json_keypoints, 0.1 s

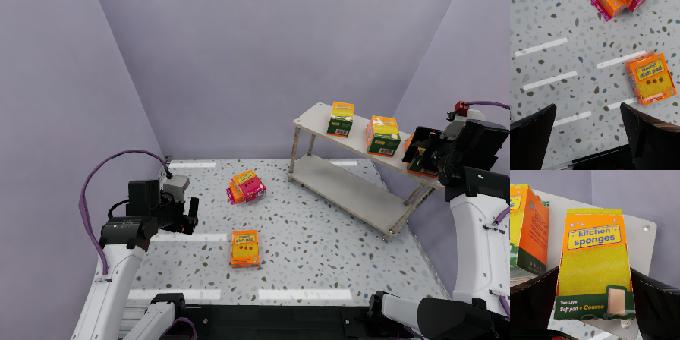R 345 -438 388, 88 -36 -31, -37 -93 1, 86. L 235 286 226, 70 -18 -69, -26 -97 0, 86. Camera -120 45 809, 70 2 -72, 1 -100 -2
{"right": {"points": [239.6, -395.1, 425.6, 365.0, -388.9, 387.9, 325.5, -487.0, 388.5]}, "left": {"points": [151.5, 307.6, 309.4, 221.5, 234.1, 226.2, 248.7, 337.0, 226.3]}}

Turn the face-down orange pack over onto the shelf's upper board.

{"right": {"points": [240.7, -397.6, 425.3, 367.1, -391.2, 390.1, 327.1, -490.0, 390.2]}, "left": {"points": [153.2, 308.7, 304.6, 220.3, 234.7, 219.3, 248.1, 337.6, 218.6]}}
